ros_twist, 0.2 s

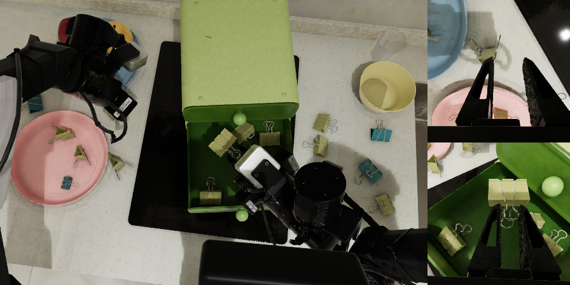R 316 12 192, 63 63 -46, 75 -65 13, 15. L 440 251 83, 21 -11 -97, -61 -79 -5, 26. Camera 170 40 760, 28 2 -96, 9 -100 0

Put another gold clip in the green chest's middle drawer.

right_twist: {linear: {x: 0.015, y: 0.032, z: -0.019}, angular: {x: -0.08, y: 0.15, z: -0.11}}
right_gripper: {position: 0.000}
left_twist: {linear: {x: 0.027, y: 0.015, z: -0.023}, angular: {x: 0.02, y: 0.12, z: -0.10}}
left_gripper: {position: 0.025}
